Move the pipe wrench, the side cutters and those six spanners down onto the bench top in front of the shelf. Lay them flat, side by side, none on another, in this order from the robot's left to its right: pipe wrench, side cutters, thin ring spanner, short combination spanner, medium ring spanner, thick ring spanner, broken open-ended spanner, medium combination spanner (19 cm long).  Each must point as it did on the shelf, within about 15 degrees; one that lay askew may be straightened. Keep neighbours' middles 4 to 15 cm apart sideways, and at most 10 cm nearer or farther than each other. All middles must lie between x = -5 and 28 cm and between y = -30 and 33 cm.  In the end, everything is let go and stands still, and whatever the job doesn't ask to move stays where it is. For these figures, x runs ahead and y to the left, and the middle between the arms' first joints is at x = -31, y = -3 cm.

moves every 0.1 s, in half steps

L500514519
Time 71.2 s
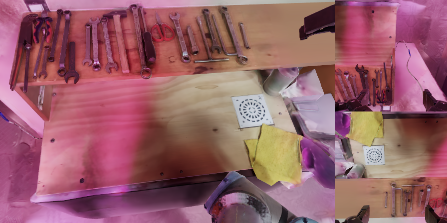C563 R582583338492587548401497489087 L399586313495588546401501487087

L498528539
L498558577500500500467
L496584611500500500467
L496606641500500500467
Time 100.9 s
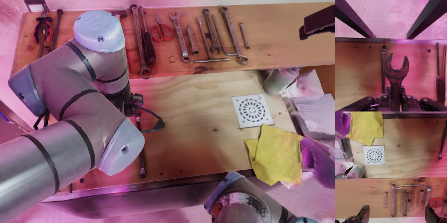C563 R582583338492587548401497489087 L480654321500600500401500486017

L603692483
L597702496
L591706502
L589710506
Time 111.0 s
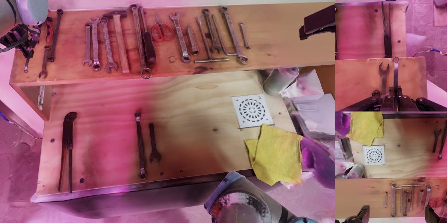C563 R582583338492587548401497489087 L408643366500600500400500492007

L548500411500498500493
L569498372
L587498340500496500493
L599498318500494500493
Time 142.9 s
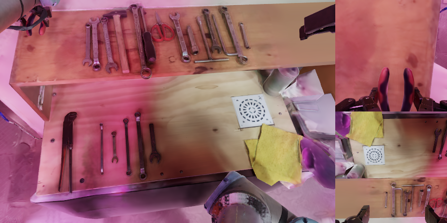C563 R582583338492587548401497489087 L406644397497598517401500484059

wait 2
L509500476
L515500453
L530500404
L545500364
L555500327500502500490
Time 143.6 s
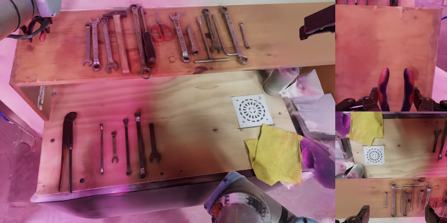C563 R582583338492587548401497489087 L409643388497598517401500484059

L561500302
L564500288
L566500280
L567502277
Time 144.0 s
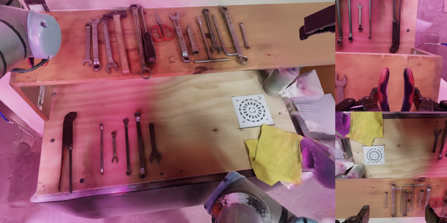C563 R582583338492587548401497489087 L417643363498598517401500485059

L567502275500502500490
L567504275
L567506275
L566534285
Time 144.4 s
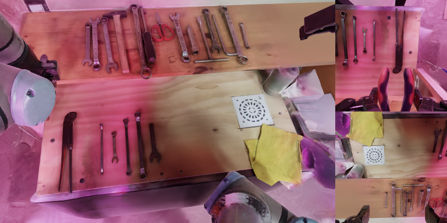C563 R582583338492587548401497489087 L425642336498598518401500486059

L565564297498502501490
L557616342
L548658383
L538692429
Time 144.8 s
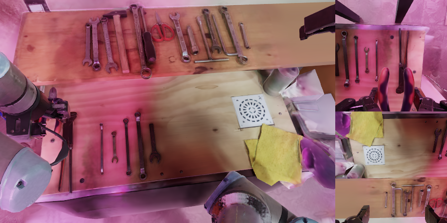C563 R582583338492587548401497489087 L433654316498598517401500486059

L531712459
L527724479
L523730488
L518730496
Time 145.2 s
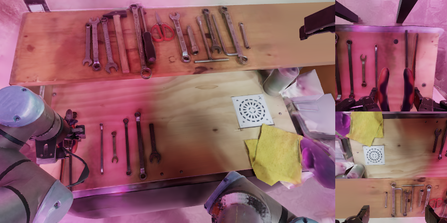C563 R582583338492587548401497489087 L437680313498598517401500486059

L516730499
L509716504
L504700507
L500672507
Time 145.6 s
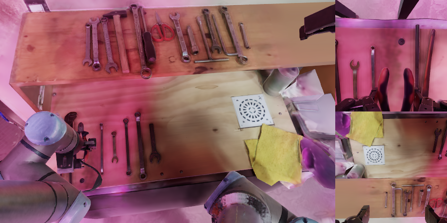C563 R582583338492587548401497489087 L439706314498598517401500486059

L496650505
L496618505
L497596502
L497566499
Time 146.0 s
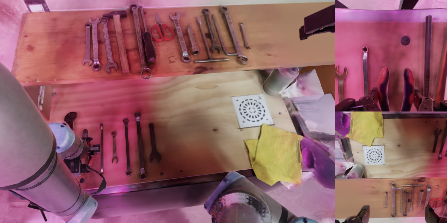C563 R582583338492587548401497489087 L439722315498598517401500486059

L497542499
L499524498500500500514
L499512498500500500512
L499506498500500500512
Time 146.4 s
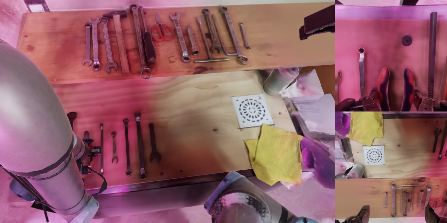C563 R582583338492587548401497489087 L439725315498598517401500486060

L499502498500500500512
L499502498500500500509
hold
hold
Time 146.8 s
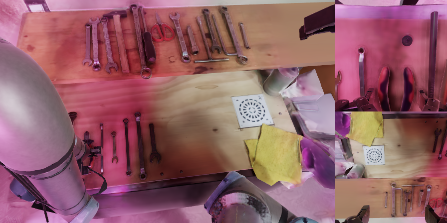C563 R582583338492587548401497489087 L439726315498598517401500486071

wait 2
L499476498
L500452500
L503404501
L504364502
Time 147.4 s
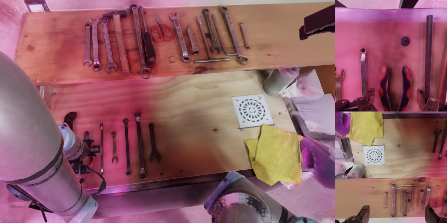C563 R582583338492587548401497489087 L438720315498599517401500486071

L507328503
L509304504
L511290503
L513280506
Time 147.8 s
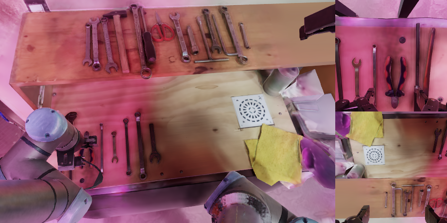C563 R582583338492587548401497489087 L440699315498599517401500486071

L513276506500500500460
L512274509500500500460
L513274520500500500460
L511276533
